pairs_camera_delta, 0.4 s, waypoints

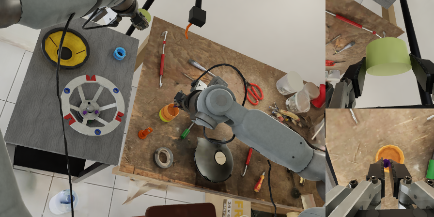R 49 -12 1007, -28 3 96, 80 57 21, 10. L -65 -281 919, 21 -4 98, -49 -87 7, 55. Camera 926, 44 -32 -84

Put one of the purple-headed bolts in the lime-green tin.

R: position x=+4 y=+3 z=+8 rotation rx=-0.5 ry=+0.6 rz=+1.3 grip=-10 | L: position x=+0 y=+0 z=+1 rotation rx=-0.5 ry=+0.0 rz=+0.5 grip=-41
